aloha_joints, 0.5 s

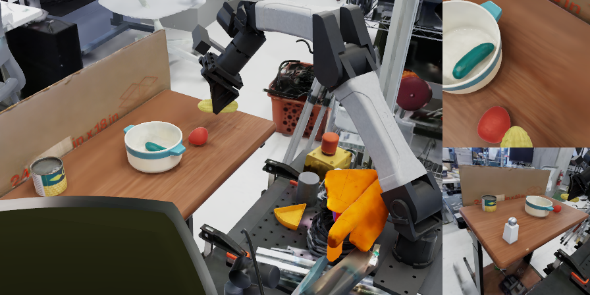R joints -22 138 129 -60 -33 -57, 514 -136 81, 47 40 -78, 66 -75 1, 30. Camera -110 744 687, 47 -68 -56, -82 -57 0
[-0.377, 2.410, 2.249, -1.055, -0.580, -0.993, 0.40]

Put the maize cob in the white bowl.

[-0.203, 2.384, 2.310, -0.990, -0.476, -0.617, 0.21]
